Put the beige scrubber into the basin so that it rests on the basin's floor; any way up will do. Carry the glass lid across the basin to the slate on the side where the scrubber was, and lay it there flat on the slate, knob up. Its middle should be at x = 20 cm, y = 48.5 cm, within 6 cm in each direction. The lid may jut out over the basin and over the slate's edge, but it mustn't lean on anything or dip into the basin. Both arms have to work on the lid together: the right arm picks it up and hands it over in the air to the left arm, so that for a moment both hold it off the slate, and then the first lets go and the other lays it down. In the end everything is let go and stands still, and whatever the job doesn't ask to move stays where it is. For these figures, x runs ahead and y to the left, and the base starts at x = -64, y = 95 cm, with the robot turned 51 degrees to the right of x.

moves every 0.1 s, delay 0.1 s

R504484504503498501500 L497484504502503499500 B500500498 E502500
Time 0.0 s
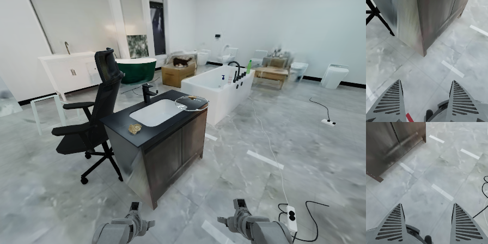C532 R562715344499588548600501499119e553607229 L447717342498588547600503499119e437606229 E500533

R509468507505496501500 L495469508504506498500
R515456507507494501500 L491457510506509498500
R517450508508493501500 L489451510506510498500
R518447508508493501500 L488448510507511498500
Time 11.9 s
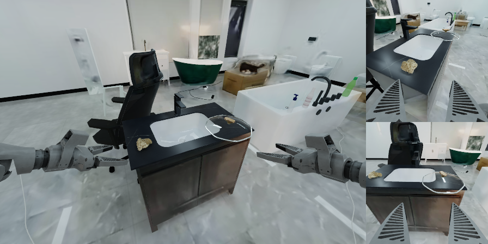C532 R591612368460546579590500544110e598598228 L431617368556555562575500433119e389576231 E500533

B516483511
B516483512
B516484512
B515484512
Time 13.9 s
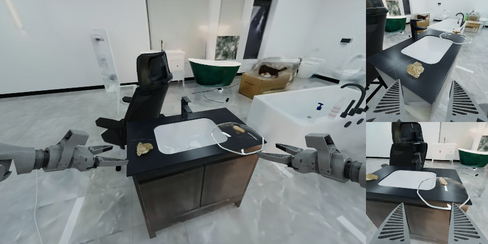C532 R591612368460546579590500544110e598598228 L431617368556555562575500433119e389576231 E500533

B516484511
B515484511
B515483511
B515483511
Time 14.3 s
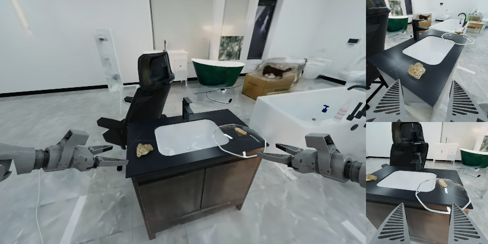C532 R591612368460546579590500544110e598598228 L431617368556555562575500433119e389576231 E500533

B515483511
B515484511
B515484512
B515484512
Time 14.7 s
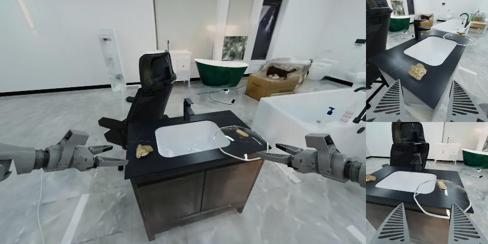C532 R591612368460546579590500544110e598598228 L431617368556555562575500433119e389576231 E500533

B515484512
B515484511
B515484511
B515484511
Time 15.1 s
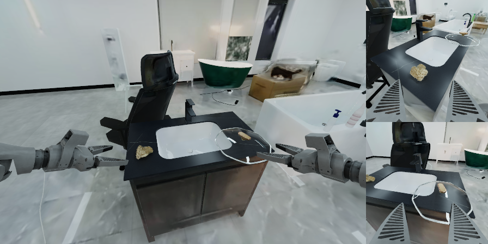C532 R591612368460546579590500544110e598598228 L431617368556555562575500433119e389576231 E500533

B515484511
B516483511
B516483511
B516483511
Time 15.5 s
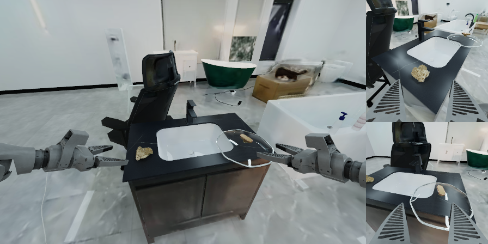C532 R591612368460546579590500544110e598598228 L431617368556555562575500433119e389576231 E500533

B515484511
B515484511
B515484511
B515484511
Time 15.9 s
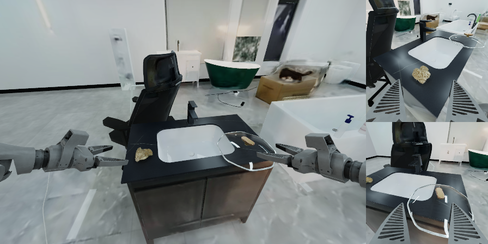C532 R591612368460546579590500544110e598598228 L431617368556555562575500433119e389576231 E500533

B515484512
B515484512
B515484511
B515484511
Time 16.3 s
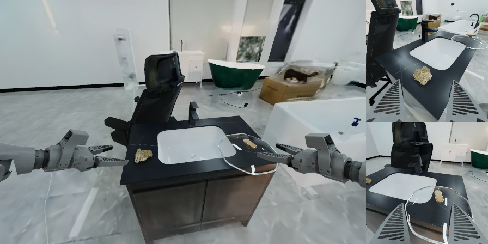C532 R591612368460546579590500544110e598598228 L431617368556555562575500433119e389576231 E500533

B515483511
B515483511
B515483511
B515484511
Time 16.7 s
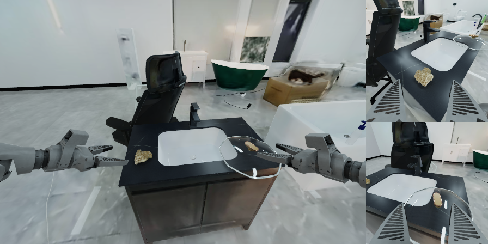C532 R591612368460546579590500544110e598598228 L431617368556555562575500433119e389576231 E500533

B515484511
B515484511
B515484512
B515484512
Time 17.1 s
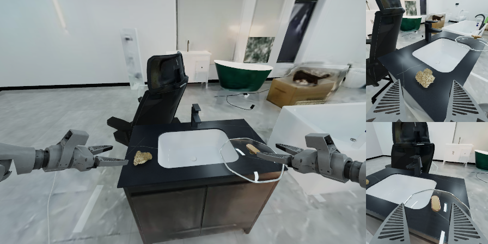C532 R591612368460546579590500544110e598598228 L431617368556555562575500433119e389576231 E500533

B511487508
B508491505
B504494502
hold
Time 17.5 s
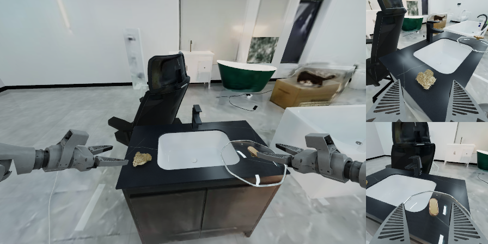C532 R591612368460546579590500544110e598598228 L431617368556555562575500433119e389576231 E500533

hold
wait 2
L506511507497501503500
L512521515493501507500
L513526522491500509500
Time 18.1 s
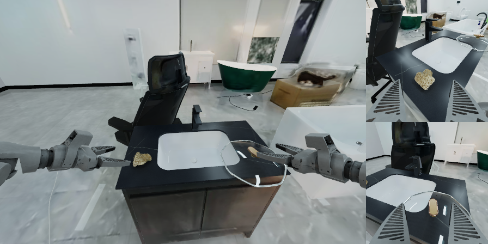C532 R591612368460546579590500544110e598598228 L434621369555558560574499432119e388575235 E500533

L513525525491500510500
L511523526492500509500
L509520526494499508500
L506514522497499506500
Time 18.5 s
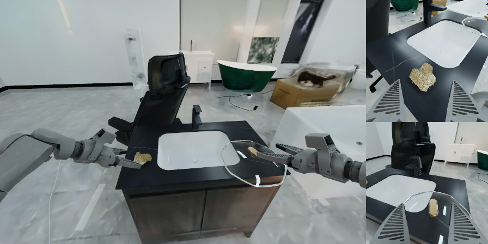C532 R591612368460546579590500544110e598598228 L441634376548572550573499431119e387572252 E500533

L505510518498499503500
L505511514
L506512512499499501500
L507514511
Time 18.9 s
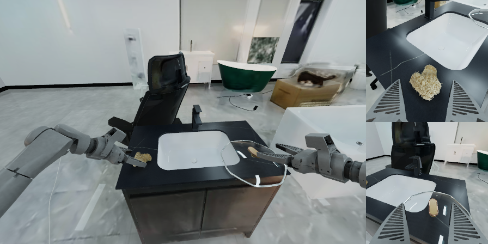C532 R591612368460546579590500544110e598598228 L444639382545575548573500432119e390572262 E500533

L507513511
L503507507
L501502503
L499500502
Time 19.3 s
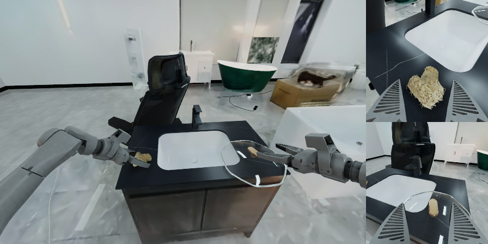C532 R591612368460546579590500544110e598598228 L446643385545576548573500432119e392573265 E500533

hold
hold
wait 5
L500500500500500500492
L500500500500500500492
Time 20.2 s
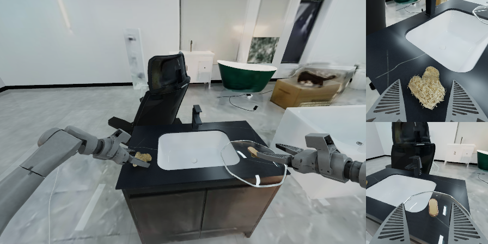C532 R591612368460546579590500544110e598598228 L446643385544576548573500432117e392573265 E500533

L500500500500500500484
L500500500500500500484
L500500500500500500484
L500500500500500500484
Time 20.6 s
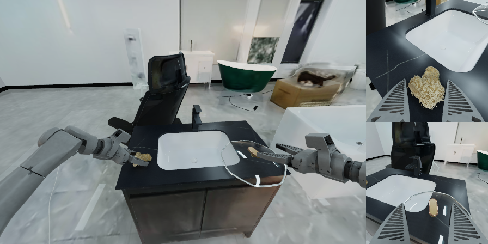C532 R591612368460546579590500544110e598598228 L446643385544576548573500432093e392573265 E500533

L500500500500500500484
L500500500500500500484
L500500500500500500484
L500500500500500500492
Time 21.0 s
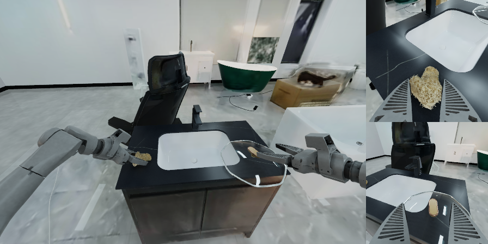C532 R591612368460546579590500544110e598598228 L446643385544576548573500432079e392573265 E500533

L500500500500500500492
L500500500500500500492
hold
hold
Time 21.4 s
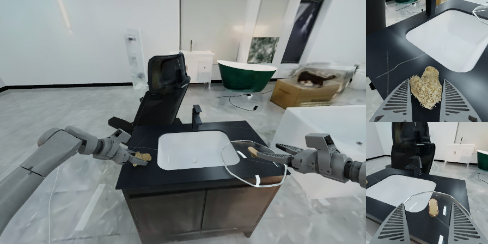C532 R591612368460546579590500544110e598598228 L446643385544576548573500432079e392573266 E500533

hold
L507486502
L514472504
L530468508500505500490
L543471511500509500490
L548479516501512500490
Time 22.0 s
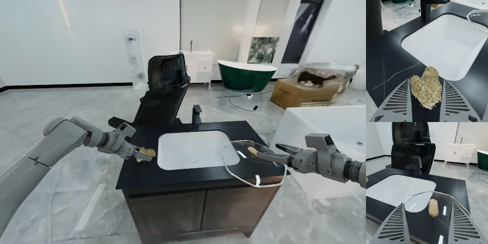C532 R591612368460546579590500544110e598598228 L455635387546576545570500429079e393571272 E500533

L549489518501514499490
L551495520502515499490
L551496521502515499490
L551503519501514499490
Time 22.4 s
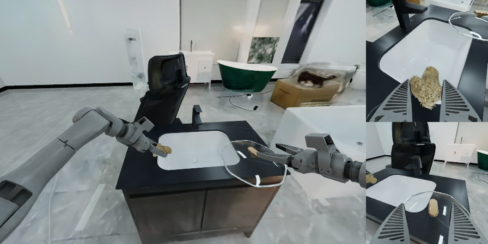C532 R591612368460546579590500544110e598598228 L475635392554576535554500416079e400567286 E500533

L549510519501512499490
L543523515501509499490
L538532512501506499490
L531542507501503500490
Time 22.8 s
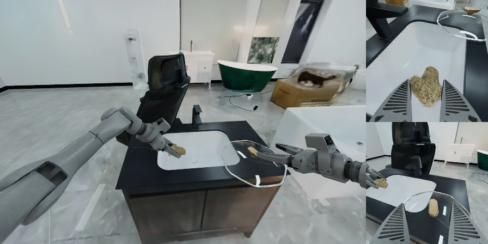C532 R591612368460546579590500544110e598598228 L493643398559576526541500409079e411566299 E500533

L527546505
L524550502
L524552501
L521546500
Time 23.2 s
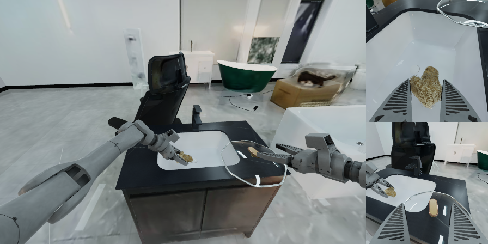C532 R591612368460546579590500544110e598598228 L503662400559576526539501408078e422570303 E500533

L518537501
L513527502
L510520501
L507517501
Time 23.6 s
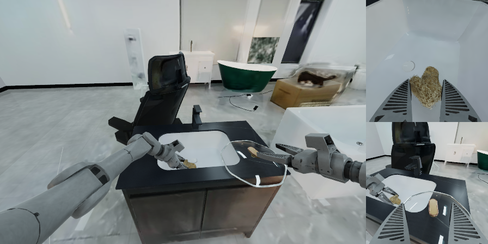C532 R591612368460546579590500544110e598598228 L508676400560576526539501408078e434570307 E500533

L506518501e534482517
L504510501e526484513
L498496509
L499497504
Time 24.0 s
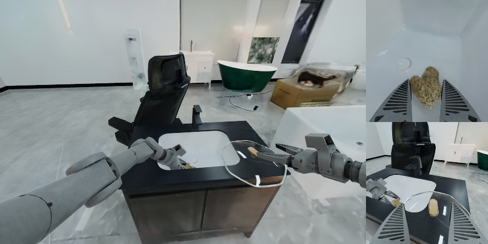C532 R591612368460546579590500544110e598598228 L510682400560576525538501408078e442566311 E500533

L500499501
hold
hold
hold
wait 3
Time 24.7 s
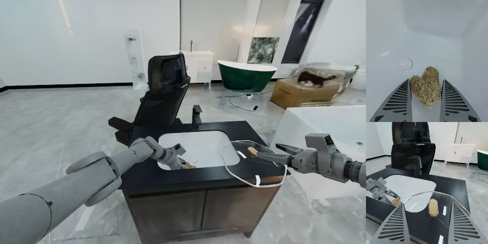C532 R591612368460546579590500544110e598598228 L510682401560576526539501408078e442565311 E500533

hold
L500500500499500500528e507496503
L500500500499500500528e507496503
L502498501500500500519
L502499500
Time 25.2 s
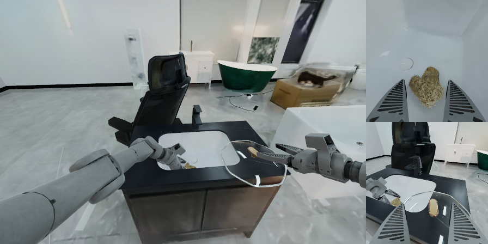C532 R591612368460546579590500544110e598598228 L510681401560576526539500408103e444565312 E500533

L499502498
L498502499
L498502499e503497502
L494492499e478505494
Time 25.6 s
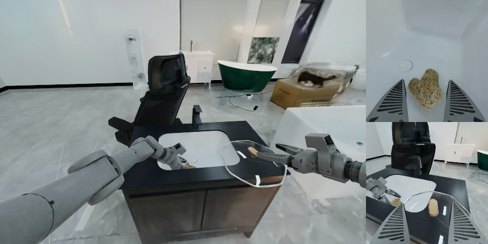C532 R591612368460546579590500544110e598598228 L511682400560576525539500408104e442566311 E500533

L489481502
L483476495
L479465488499501501500
L476452488
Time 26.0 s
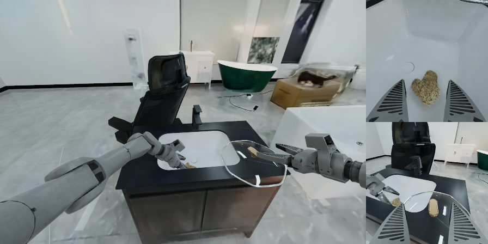C532 R591612368460546579590500544110e598598228 L508672400560576526538501408104e430567307 E500533

L477448486500503502500
L480448483500506504500
L487446481499509505492
L491443481500512506492
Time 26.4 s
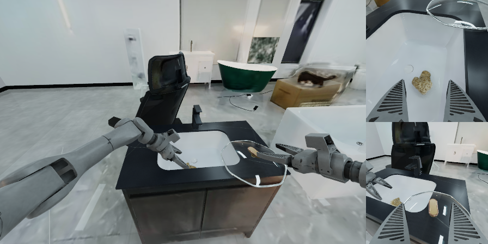C532 R591612368460546579590500544110e598598228 L502652393560578520532501405103e414562303 E500533

L495443480500514508487
L495443480500515509492
L497441481501515508489
L497441482501515508493
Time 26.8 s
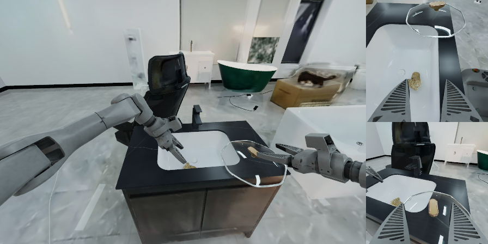C532 R591612368460546579590500544110e598598228 L501631382554584506511500401086e410548307 E500533

L498442482501514508490
L499442482501514507493e503439510
L499452486501512506493e503438506
L497453498503509504500
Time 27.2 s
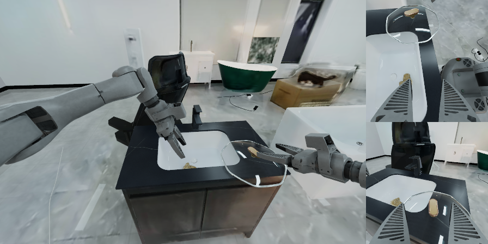C532 R591612368460546579590500544110e598598228 L500612371545589494490498400072e411531310 E500533

L499471501503505502500
L500486504
L500497501
hold
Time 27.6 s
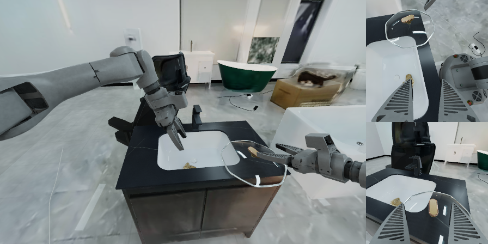C532 R591612368460546579590500544110e598598228 L500603371543590493484500401070e412520311 E500533

hold
R502515506500501500500
R504530512501502500500
R505537516501503500500
R506537517
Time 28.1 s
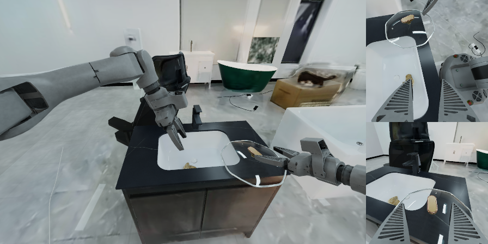C532 R592620371462546580590500543110e596599228 L500603371543590493484500401070e412520311 E500533

R502527518501502500500
R500518518
R495511518
R495508518
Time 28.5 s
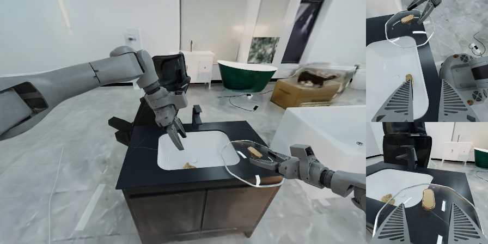C532 R592631377463546581591501541110e593601231 L500603371543590494484500401070e412520311 E500533

R497503512
R500499505
hold
hold
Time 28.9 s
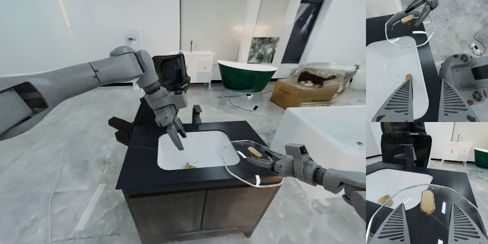C532 R591633381463546581591501541110e592602234 L500603371543590494484500401070e412520311 E500533

hold
R500499501500500500460
R500499501500500500460
R500500500500500500460
R499501500500500500460
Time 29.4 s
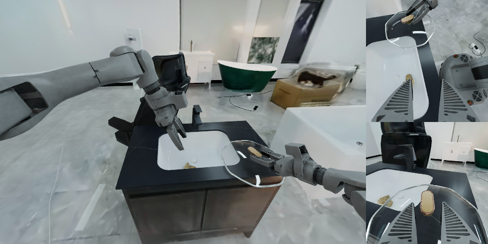C532 R591632381463545581591500541061e592602234 L500603371543590494484500401070e412520311 E500533

R500501500500500500460
R500501500500500500467
R500500500500500500467
R500500500500500500467
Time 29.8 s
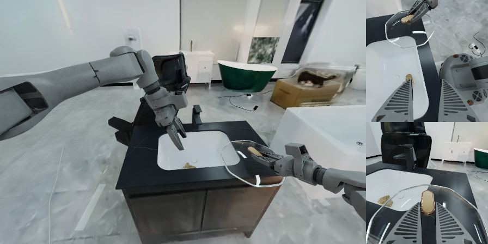C532 R591632381463545581591500541035e592602234 L500603371543590494484500401070e412520311 E500533

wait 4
R494488499
R488475498
R477468496501496500490
R470469495501493501490
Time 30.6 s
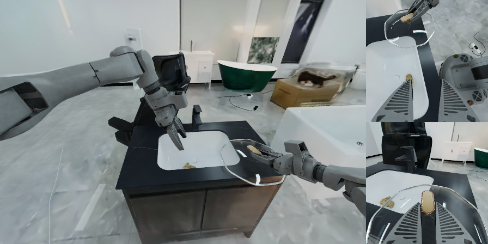C532 R587628380463546581591500541035e593602234 L500603371543590494484500401070e412520311 E500533

R460479492500488501490
R452485492501485500490
R447491491501483500490
R447491492502483500490
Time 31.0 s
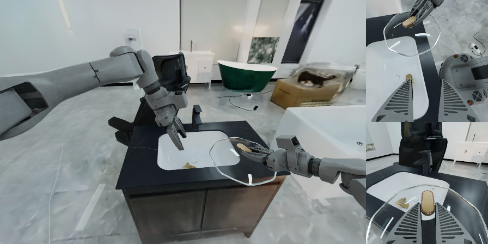C532 R571623377450547573583501556035e596600236 L500603371543590494484500401070e412520311 E500533

R448493492502483500490
R449492493502483500490
R449492493502483501490
R450491493502483501490
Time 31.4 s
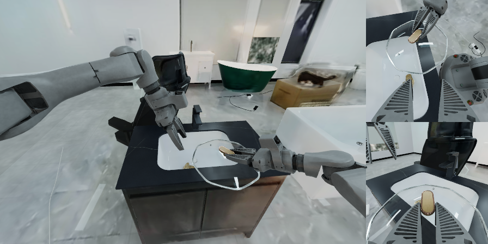C532 R550623372434547559568501574035e598599241 L500603371543590494484500401070e412520311 E500533

R449491493501482500490
R450490494502483500490
R452489495502483500490
R453491495502483501490
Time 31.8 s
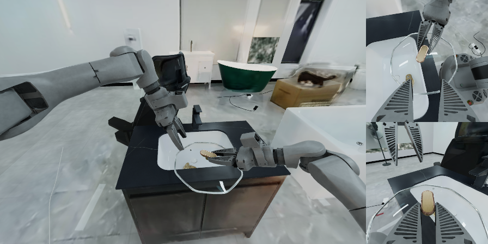C532 R529623368422547541547502588035e599598251 L500603371543590494484500401070e412520311 E500533

R461490497502487501490
R469490500503490500490e502492523
R483491501502494500490e505493514
R497491503
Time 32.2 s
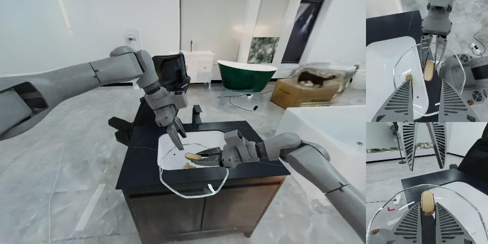C532 R514622365416546527532502595035e598596260 L500603371543590494484500401070e412520311 E500533

R500493503
R499495500
R499496500
R499496500
R499496500
R498495500
R498495500
R499496500
R499496499
R498496499
R498496499
R498496499 L503513499500504500500
R499496500 L507525498500509500500
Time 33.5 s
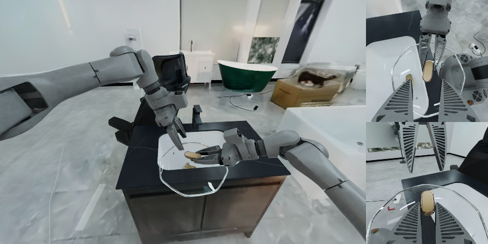C532 R514621366416547527531501595035e599595262 L500603371543590493483501401070e412520311 E500533

R499496500 L509532497499510500500
R499497500 L510531497499509500500e516501509
R499497500 L509526497500506500500e513496507
R499497500 L509514501501503499500
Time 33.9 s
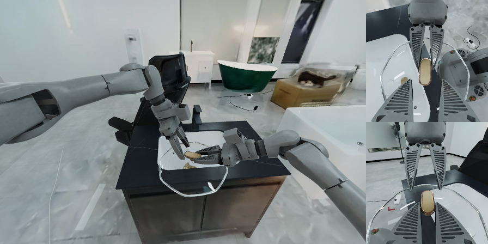C532 R514621366416546527531501595035e599595262 L503616369541590487471499404070e417523314 E500533

R499497500 L508512500
R499497500 L508516498
R500498500 L505511497e507496503
L502505498e505493502
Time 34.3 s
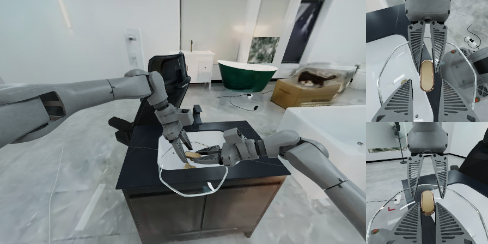C532 R514621366415546527531501595035e599595262 L506622368541590487469500405070e419523315 E500533

L502495504
L501498502
hold
hold
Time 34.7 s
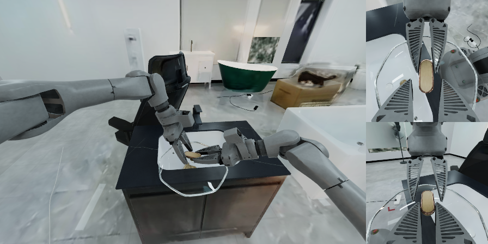C532 R514621366415546527531501595035e599595262 L506622369541590487469500405070e420522315 E500533

hold
L501500500500500500460
L501500500500500500460
L501500500500500500460
L500500500500500500465
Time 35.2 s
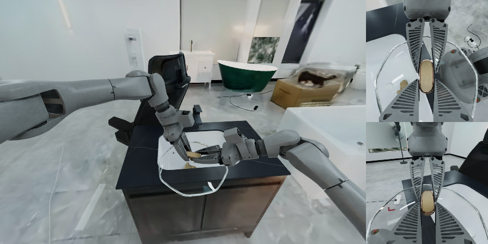C532 R514621366415546527531501595035e599595262 L506622369541590487469500405036e420522315 E500533

L500500500500500500465
L500500500500500500465
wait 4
R500500500500500500536
R500500500500500500536
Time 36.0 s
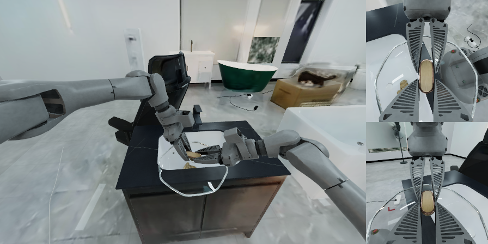C532 R514620366415546527531501595036e599595262 L506622369541590487469500405036e420522315 E500533

R500500500500500500533
R501502500500500500507 L501498500
R501502500
R500502500
